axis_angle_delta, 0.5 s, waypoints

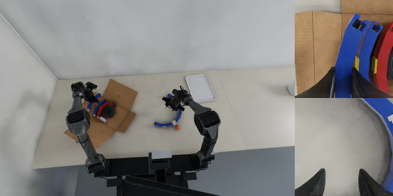R 361 -171 79, 9 15 -98, -52 -84 -18, 44. L 457 395 84, 12 -7 -99, -54 -84 -1, 18. Camera -99 27 1070, 49 -3 -87, -7 -100 0

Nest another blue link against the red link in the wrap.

right position: 4.2 -3.2 0.0; rotation: -0.18 -0.20 0.96 25.8; gripper: 4.5
left position: -0.4 -0.9 -5.3; rotation: -0.38 0.15 -0.91 0.7; gripper: 0.0
